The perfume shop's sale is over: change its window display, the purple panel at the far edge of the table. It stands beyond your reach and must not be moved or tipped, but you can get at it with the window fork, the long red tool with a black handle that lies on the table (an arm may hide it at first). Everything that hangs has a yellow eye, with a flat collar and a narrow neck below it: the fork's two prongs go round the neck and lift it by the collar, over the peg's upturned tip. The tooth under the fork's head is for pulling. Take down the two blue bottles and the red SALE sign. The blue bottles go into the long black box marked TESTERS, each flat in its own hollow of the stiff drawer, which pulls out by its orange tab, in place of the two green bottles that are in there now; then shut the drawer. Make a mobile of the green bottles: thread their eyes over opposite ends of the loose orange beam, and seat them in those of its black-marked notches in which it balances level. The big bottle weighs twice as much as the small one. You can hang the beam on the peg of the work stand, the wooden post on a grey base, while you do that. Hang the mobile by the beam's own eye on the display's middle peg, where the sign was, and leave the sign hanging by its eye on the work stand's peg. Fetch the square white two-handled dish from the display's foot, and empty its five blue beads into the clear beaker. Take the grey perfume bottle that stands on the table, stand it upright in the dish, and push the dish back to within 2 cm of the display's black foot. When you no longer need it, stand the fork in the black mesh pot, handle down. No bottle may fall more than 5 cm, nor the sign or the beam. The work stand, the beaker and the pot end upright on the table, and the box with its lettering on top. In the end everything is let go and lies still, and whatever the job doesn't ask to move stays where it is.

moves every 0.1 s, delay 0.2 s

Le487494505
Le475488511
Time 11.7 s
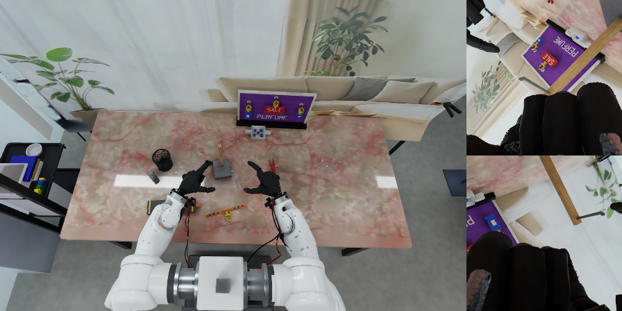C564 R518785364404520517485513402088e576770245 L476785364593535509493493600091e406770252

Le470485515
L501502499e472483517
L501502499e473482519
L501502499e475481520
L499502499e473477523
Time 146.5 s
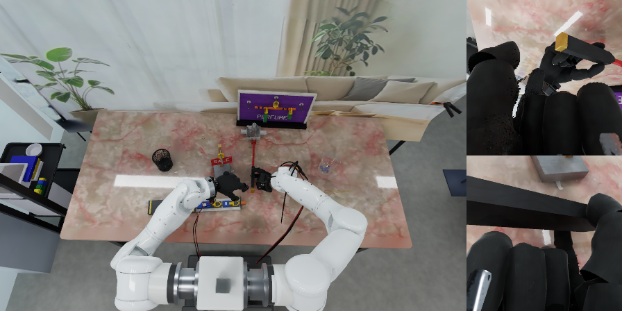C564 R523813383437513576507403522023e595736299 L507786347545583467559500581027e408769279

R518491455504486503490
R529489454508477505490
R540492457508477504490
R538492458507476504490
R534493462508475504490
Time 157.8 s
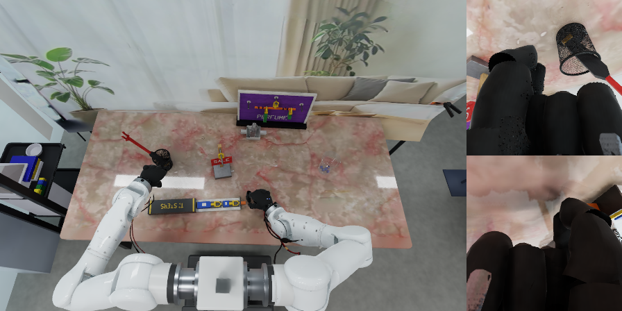C564 R516826352416554494501489401000e599743288 L422791362519598503497498600006e379746252

L493554463499498477500
L495545478499499487500
L496540489498499496500
L500526498
L500520499
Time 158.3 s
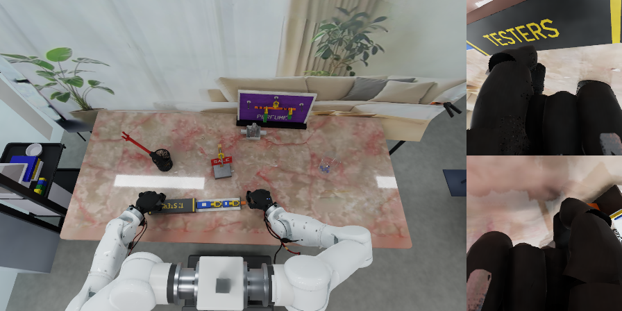C564 R516826352416554494501489401000e599743288 L420816346552585503495499600006e386751238

L500513497
L500509494
L500508493
L500508493
L500508494
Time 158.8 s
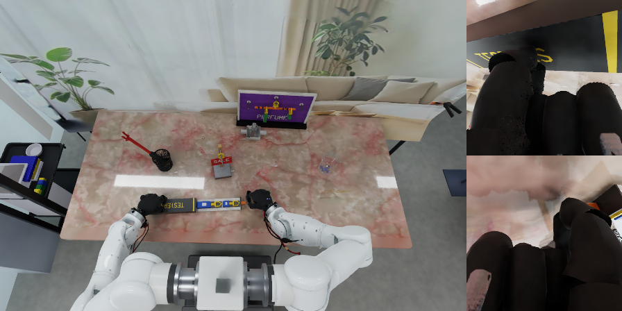C564 R516826352416554494501489401000e599743288 L420822347553584505495498600006e388754239

L500508494
L500508494
L500508494
L500508494
L500508494
R494500500 L500508494
R488500500500501499500 L500508494
R479499498 L500508494
R473499497 L500508494
R462498496 L500508494
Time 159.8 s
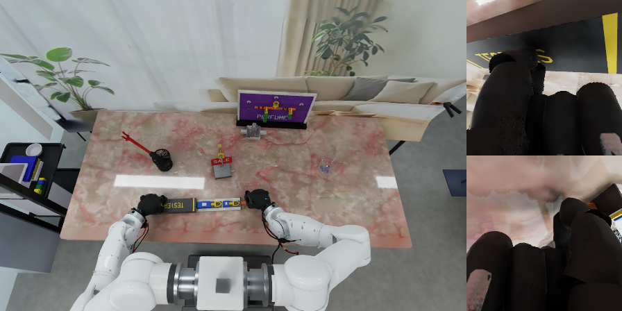C564 R513827352417555495499490401000e597744289 L420822346554584505495498600006e388754239

R454498496 L500508494
R449498495 L500508494
R449498495 L500508494
R450498496 L500508494
R451498496 L500508494
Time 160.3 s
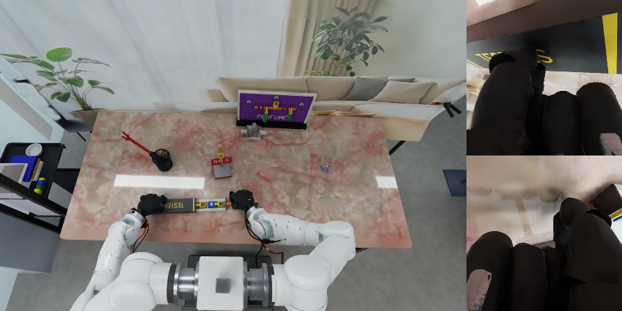C564 R494827351417556495499490401000e588750294 L420822346554584505495498600006e388754239

R451499496 L500508494
R450499496 L500508494
R455499496 L500508494
R461499496e470512500 L500508494
R473499497e480509498 L500508494
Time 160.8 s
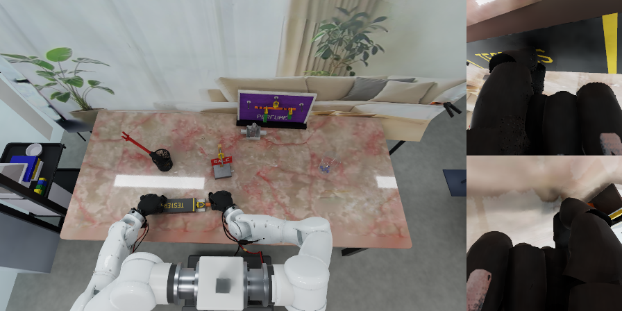C564 R470827350417555495499490401000e572758299 L420822346554584505495498600006e388754239

R482499498 L500508494
R491499498 L500508494
R494499497 L500508494
R495499496 L501508494
R495499496 L501508494
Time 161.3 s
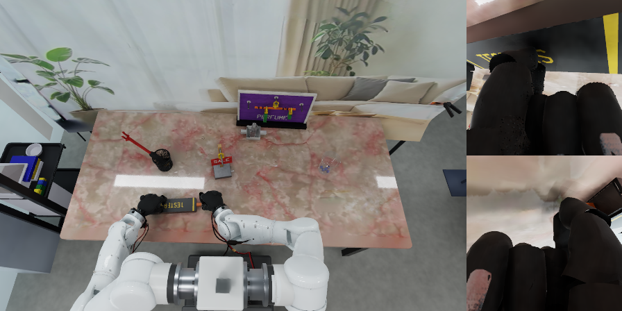C564 R461827351417555496499490401000e564760299 L420822346553584505495497600006e388754239

R495499496 L501507494
R495498496 L501507494
R495498496 L501508494
R495499496 L501508494
R502497497 L501507494
R509495497 L501507494
R522485499499500501525 L501503494
R533476503500500500525 L501499495
R530471505500500500515 L500486495
R523470504 L499472497
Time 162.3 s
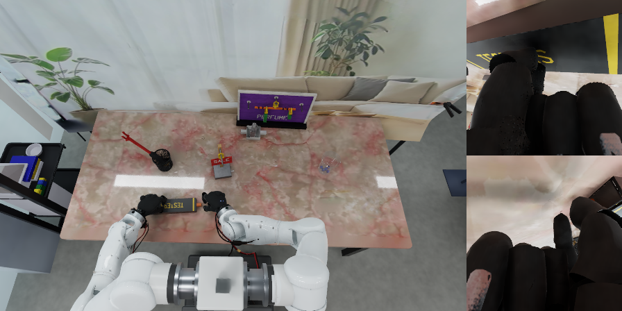C564 R466823349416555494499489401014e570758299 L420822346553584504495499600006e388753238

R513477502 L500466500501500500519
R509485502 L500468499501501500519
R504493501 L500477499500501501508
R502497502 L499485500
R501498501 L500494499
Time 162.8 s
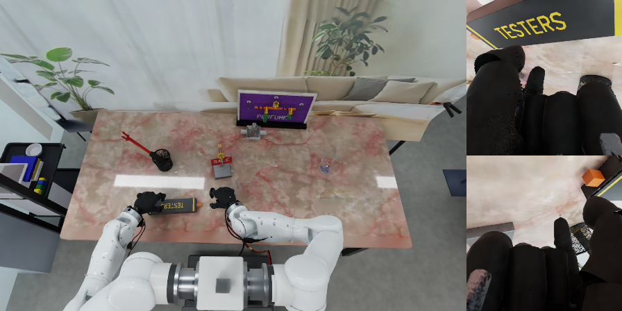C564 R475813350416555494500489401022e581752299 L420809345554584503495499600022e385748235

R501498501 L500498499
R501499502
hold
hold
hold
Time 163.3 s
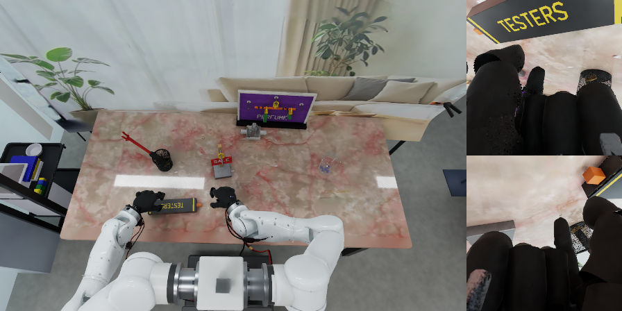C564 R475813350416555494499489401022e582752299 L420807345553585503495499600022e384746234

hold
hold
hold
hold
hold
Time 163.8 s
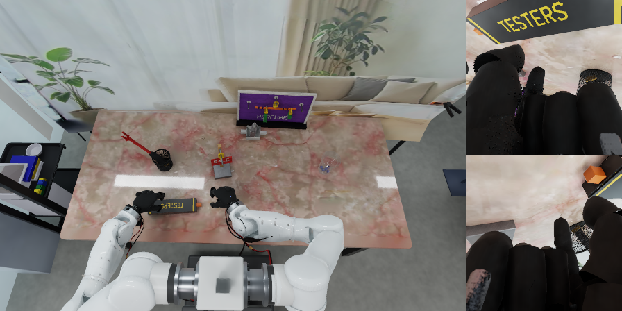C564 R476813350416555494499489401022e582751299 L420806345553585503495499600022e384746234

hold
hold
hold
hold
hold
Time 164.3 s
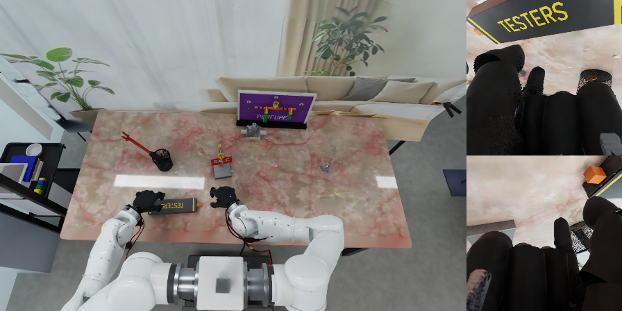C564 R476813350416555494499489401022e582751299 L420806345553585503495500600022e384746234

done
